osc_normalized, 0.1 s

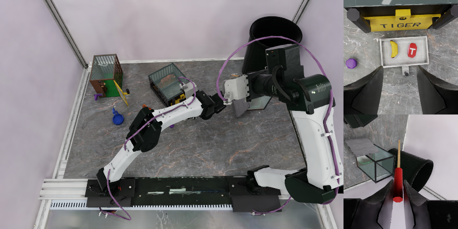R 267 -236 401, 65 33 -69, 68 16 72, 14. L 351 -53 99, 70 34 -63, 50 -86 8, 50. Camera -176 1 949, 50 4 -86, 0 -100 -4

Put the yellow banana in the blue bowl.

[0.000, 0.000, 0.000, 0.000, 0.000, 0.000, 1.00, 0.028, 0.019, -0.037, -0.005, -0.001, -0.004, 0.22]
